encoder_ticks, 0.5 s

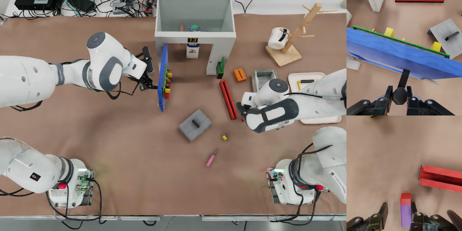R joints -79 -5 115 -168 22 168 -100, 275 -362 23, -3 -1 -100, 90 43 -3, 38. L joints -29 -5 -14 -141 -30 153 58, 380 139 210, 8 -38 -92, -97 -23 1, 23. Camera -89 21 1043, 35 1 -94, 0 -100 -1
1146,1988,3352,138,2294,3957,912,38,1713,1992,1884,443,1701,3786,2709,23

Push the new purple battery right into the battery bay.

1047,1956,3480,153,2398,3980,833,38,1713,1992,1884,443,1701,3786,2709,0
